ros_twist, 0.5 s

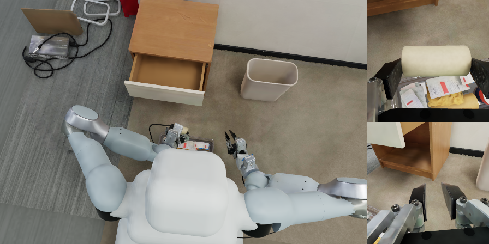R 362 -185 304, 83 37 -41, 41 -91 0, 22. L 377 48 229, 63 -18 -75, -27 -96 0, 76. Camera -5 9 1549, 30 2 -95, 10 -100 1

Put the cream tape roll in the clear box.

right_twist: {linear: {x: 0.000, y: 0.000, z: 0.000}, angular: {x: 0.00, y: 0.00, z: 0.00}}
right_gripper: {position: 0.022}
left_twist: {linear: {x: -0.030, y: -0.041, z: -0.132}, angular: {x: 0.01, y: 0.01, z: 0.37}}
left_gripper: {position: 0.060}
